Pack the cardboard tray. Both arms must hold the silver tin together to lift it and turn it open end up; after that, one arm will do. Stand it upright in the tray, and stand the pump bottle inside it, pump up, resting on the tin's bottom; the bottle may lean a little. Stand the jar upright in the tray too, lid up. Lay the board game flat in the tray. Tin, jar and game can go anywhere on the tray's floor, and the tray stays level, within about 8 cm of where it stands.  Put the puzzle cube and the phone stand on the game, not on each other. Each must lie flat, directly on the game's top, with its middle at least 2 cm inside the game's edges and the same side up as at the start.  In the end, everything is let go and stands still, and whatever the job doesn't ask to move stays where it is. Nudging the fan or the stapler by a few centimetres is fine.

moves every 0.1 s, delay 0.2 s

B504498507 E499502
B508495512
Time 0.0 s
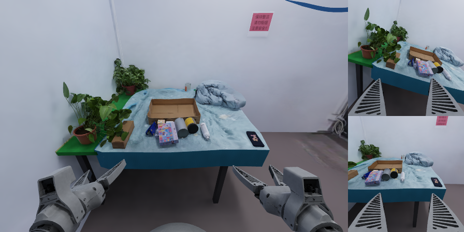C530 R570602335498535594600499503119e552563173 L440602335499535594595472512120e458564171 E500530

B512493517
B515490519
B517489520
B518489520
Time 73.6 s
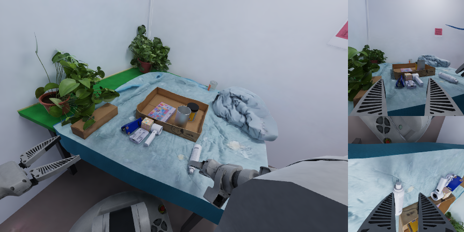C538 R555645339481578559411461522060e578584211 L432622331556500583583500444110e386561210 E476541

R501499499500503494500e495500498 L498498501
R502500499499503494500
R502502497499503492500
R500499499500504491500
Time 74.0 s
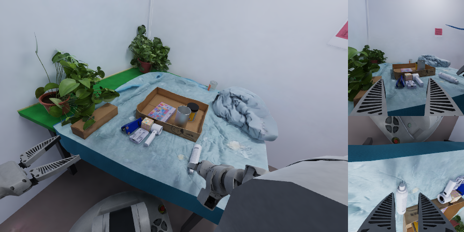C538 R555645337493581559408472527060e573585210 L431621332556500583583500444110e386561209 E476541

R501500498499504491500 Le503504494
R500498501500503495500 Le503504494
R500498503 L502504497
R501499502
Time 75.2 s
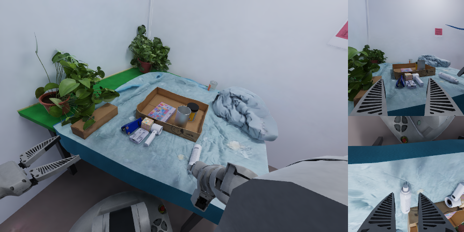C538 R555645336505581558407482532060e568586211 L431621332556500583583500444110e387562208 E476541

R502516513
R503521518
R503521519
R503519517
R502516515
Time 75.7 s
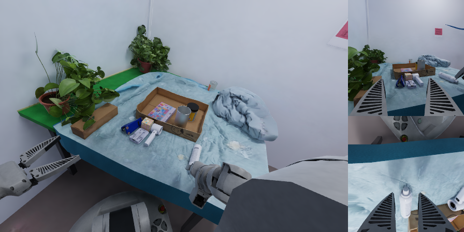C538 R555653341505581558407482532060e568589214 L431621332556500583583500444110e387562208 E476541

R502513512e493507508
R502510510e493506507
R500508506
R501506504
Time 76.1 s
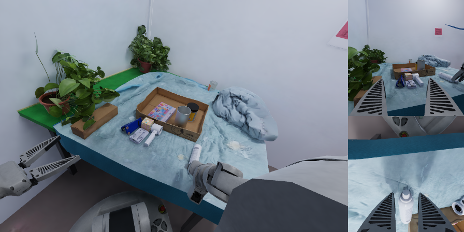C538 R556658346505581558407482532060e568592218 L431621332556500583583500444110e387562208 E476541

R501503503500500499460
R500501502500500499460
R500500502500500500460
R501500501500500500470
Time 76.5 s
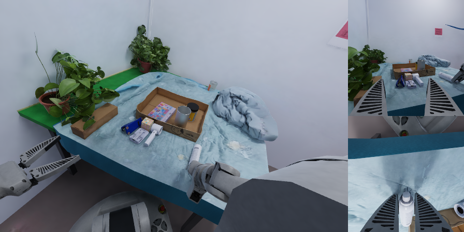C538 R556660347505581558407483532031e567593219 L431621332556500583583500444110e387562208 E476541

R501500501500500500470
R499500501500500500470
R500489501
R500479500501499501490
R500469502503498507490
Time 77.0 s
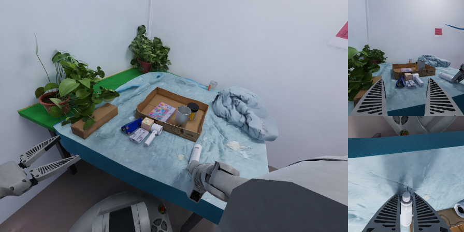C538 R556659347505581558407483533031e567593219 L431621332556500583583500444110e387562208 E476541

R500467500504498512490e510493492
R500469499505497515490
R500472498505497516490
R501474496505497515490
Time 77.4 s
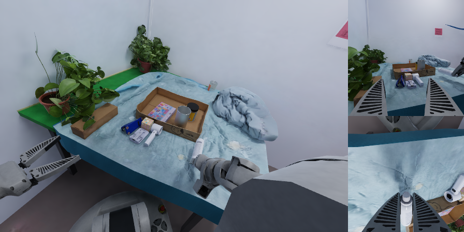C538 R556646349492577563410467528031e570592218 L431621332556500583583500444110e387562208 E476541

R500473497505497515490
R501476497504497514490
R502478498504498513490e519485490
R501485497503498510490e514488491
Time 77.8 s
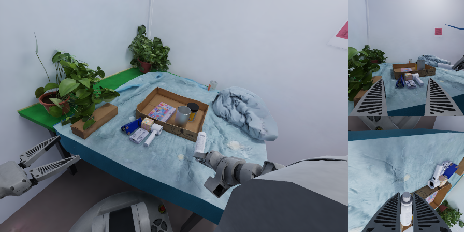C538 R557634349473568568418446521031e577587214 L431621332556500583583500444110e387562208 E476541

R502491498501499506490
R501497498
hold
hold
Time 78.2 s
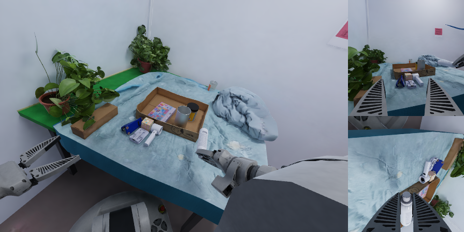C538 R557629348465563569424438518031e581584212 L431621332556500583583500444110e387562208 E476541

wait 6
R499494506500501504490
R498487512499502509490
R498479522498503513490
R498474528497503516490
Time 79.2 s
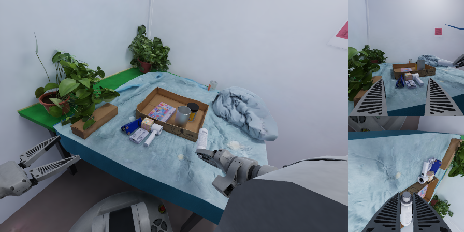C538 R556627349462562569428434520031e585585215 L431621332556500583583500444110e387562208 E476541

R498471531497503518490
R499471531497503518490
R498471531496504517490
R498470531495505517490
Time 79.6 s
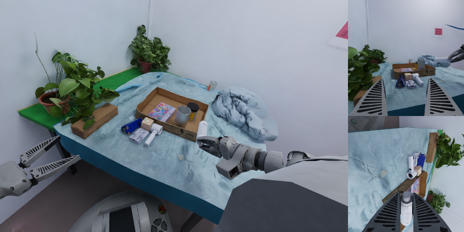C538 R554616359449554567448419526031e595586225 L431621332556500583583500444110e387562208 E476541

R496468530494506516490
R496468529492507515490
R494467528491507515490
R493467527490507514490
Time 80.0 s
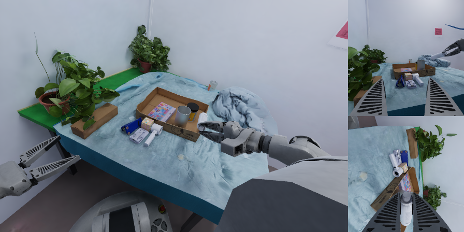C538 R552604370443548567471412538031e603587236 L431621332556500583583500444110e387562208 E476541

R493467525488508512490e518495532
R492466524487508511490e519492535
R491468522487508511490
R491468522487508510490
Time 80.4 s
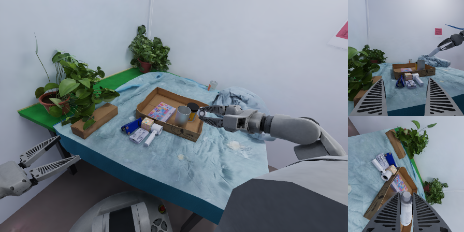C538 R550591380441548565493417555031e609586248 L431621332556500583583500444110e387562208 E476541

R492469522487508510490
R492471522487508510490e519478544
R493475523487508510490e518474542
R494482524486509509490
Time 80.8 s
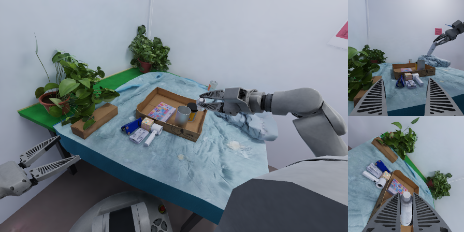C538 R546579388440551562512429570031e614582264 L431621332556500583583500444110e387562208 E476541

R494485526486509510490
R494487527487509510490
R496490528488510510490
R496493528488510510490
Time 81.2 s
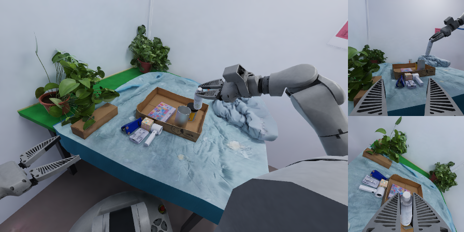C538 R544575397440555558530448580031e617574280 L431621332556500583583500444110e387562208 E476541

R497498530488510511490
R498500531488511511490
R498500529490510510490e494489526
R499498525492508508490e494490522
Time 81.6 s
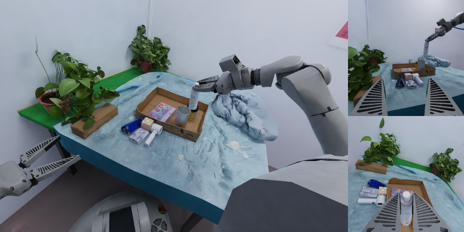C538 R541576407439556556548470582030e615570292 L431621332556500583583500444110e387562208 E476541

R500501520493507506490
R500497512496504503490
R500497510497503503490
R499500509497503504490
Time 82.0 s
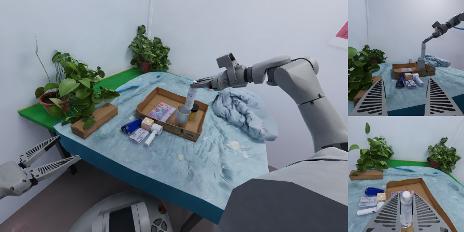C538 R541577415439556556558483580030e613568299 L431621332556500583583500444110e387562208 E476541

R499500509497503504490
R499500508497503503490
R499500507497503502490
R499499506497502502490
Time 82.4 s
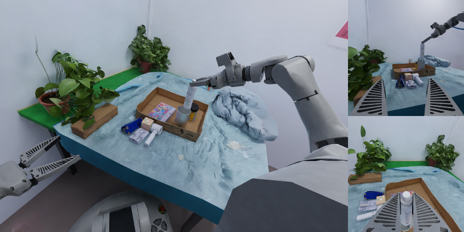C538 R540578418439556556561489578030e611567302 L431621332556500583583500444110e387562208 E476541

R499499505498502502490
R500499506498502502490
R499500504498501502490e501496503
R500499502
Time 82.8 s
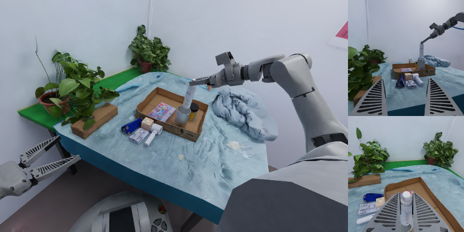C538 R540579421439557556564493577030e610567305 L431621332556500583583500444110e387562208 E476541

hold
hold
hold
hold
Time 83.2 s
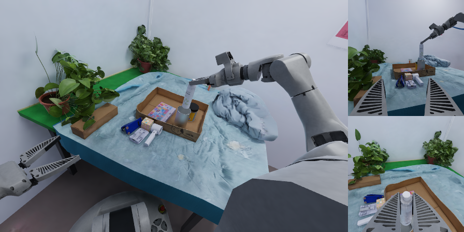C538 R540579421439556556565495576030e610567305 L431621332556500583583500444110e387562208 E476541

R499510500
R498521499
R500533500
R500539500
R501532500
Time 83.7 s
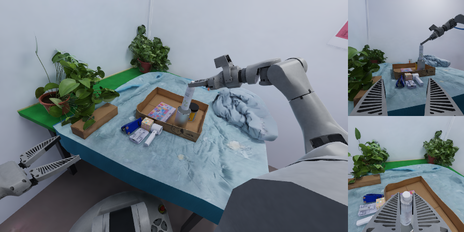C538 R540585421439556556564494576030e610569303 L431621332556500583583500444110e387562208 E476541

R501532500
R502535501
R502532500
R501532501
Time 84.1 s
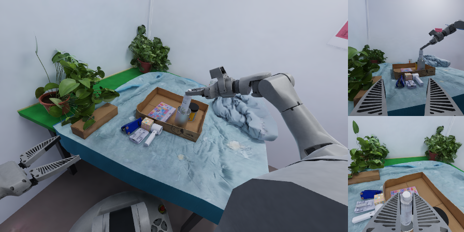C538 R539598421439556555564495577030e609575299 L431621332556500583583500444110e387562208 E476541

R501532501
R502530501
R502518501
R501515501
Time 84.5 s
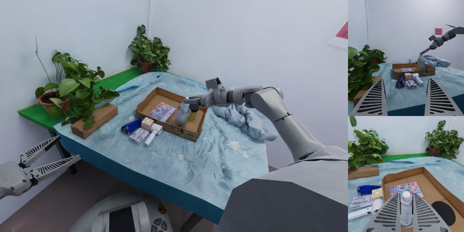C538 R540609422438556555564495577030e608579295 L431621332556500583583500444110e387562208 E476541

R501515501
R501516500
R502513500
R501511500
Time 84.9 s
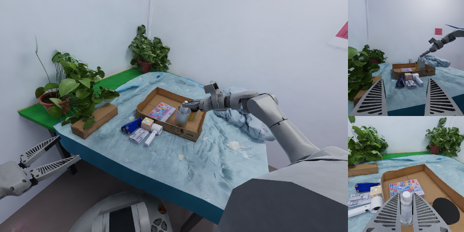C538 R540615422438556555564495577030e607581294 L431621332556500583583500444110e387562208 E476541

R501509500
R501508501
R501508501
R501507501
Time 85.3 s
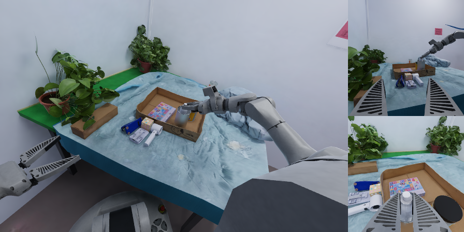C538 R540618422438556555564495577030e606582293 L431621332556500583583500444110e387562208 E476541

R501506501
R501505501
R501503500
hold
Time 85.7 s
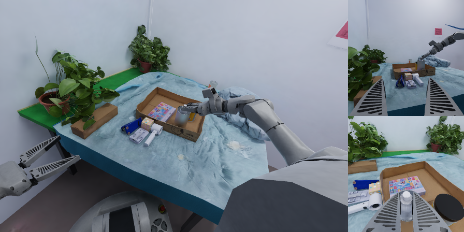C538 R540620422438556555564495576030e606582293 L431621332556500583583500444110e387562208 E476541

hold
hold
hold
hold
hold
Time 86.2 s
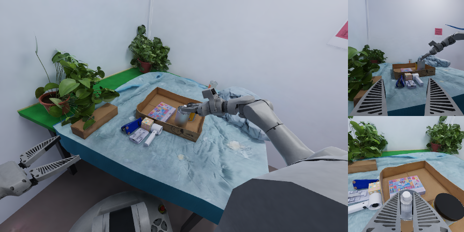C538 R540620422439556555564495576030e606582293 L431621332556500583583500444110e387562208 E476541

hold
R500500500500500500528
R500500500500500500528
R500500500500500500526
R500500500500500500505
hold
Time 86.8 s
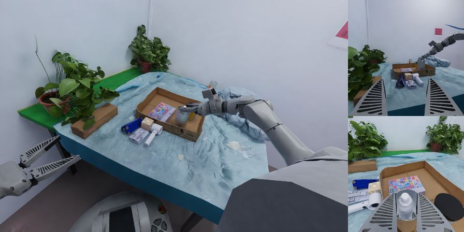C538 R540620422439556555564495576056e606582293 L431621332556500583583500444110e387562208 E476541

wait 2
R501487499
R502475498
R498462495498498499500
R494456492496497497500
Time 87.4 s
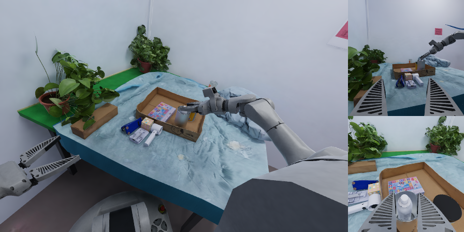C538 R541615422439556556565494576057e607580295 L431621332556500583583500444110e387562208 E476541

R481471495494493493509
R468493496492490490509
R479494502495493493506
R481488506498493494507
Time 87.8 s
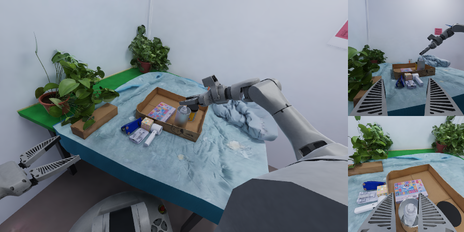C538 R532610417440567543556497583064e607572304 L431621332556500583583500444110e387562208 E476541

R473503500495491491506
R479494504497494493500
R477486507501493493505
R471502499500489488505
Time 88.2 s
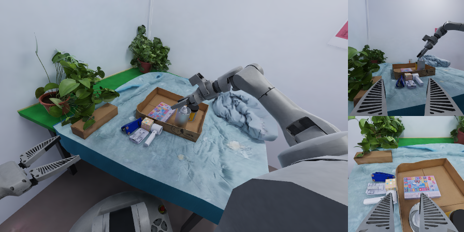C538 R520606413444575534548496588070e597560311 L426616329557500582582500443110e381557205 E476541

R466500497501487487505
R466493500503487488500
R468496497505488488500
R469498496506488487500
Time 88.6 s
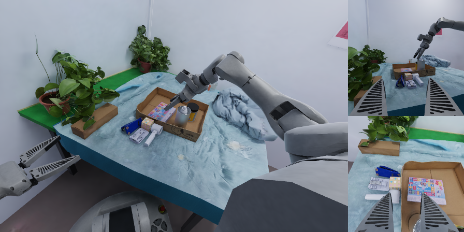C538 R510612410455586524530489595076e588557321 L427616329557500582582500443110e381557205 E476541

R470501492506487487500
R471500493506487487500
R473500493506487487500
R472500493507488488500
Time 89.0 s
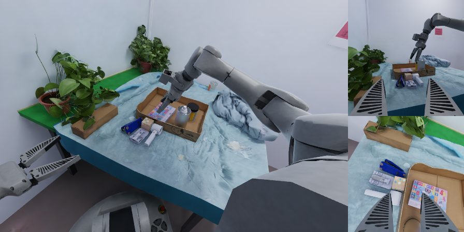C538 R499615407468592524509478597076e579553328 L427616329557500582582500443110e381557205 E476541

R473501493507488488500e480481515
R475503490506487487500e480479515
R476496495508487488500
R476499494508487488500
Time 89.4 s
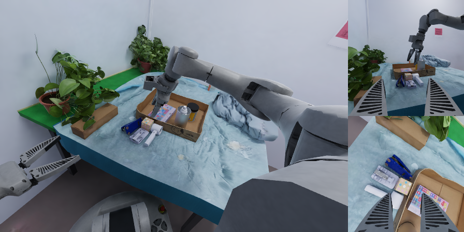C538 R489619402483595528484469594076e569549333 L427616329557500582582500443110e381557205 E476541

R478505490506487487500
R479506490505487487500e473478511
R481506490505487487500e473476510
R480501492506486488500
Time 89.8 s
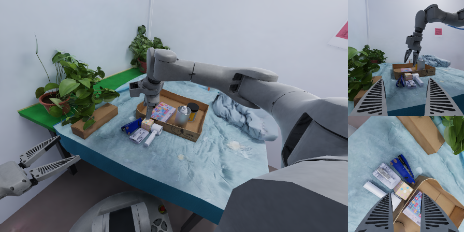C538 R483624398495595532463468587076e561544337 L426616329557500582582500443110e381557205 E476541

R482505490505486488500
R485509487504486487500
R488511486503485487500e471480503
R490512485503485487500e471477502
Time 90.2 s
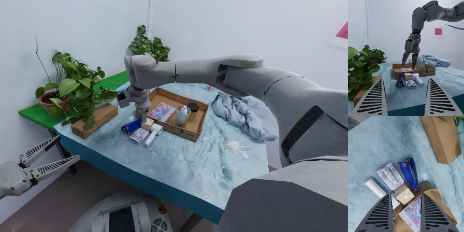C538 R477627394505592538442472576076e551537339 L426616329557500582582500443110e381557205 E476541

R490508487503486487500
R492511484502486487500
R495513484501486487500
R497512486501488489500e476487497
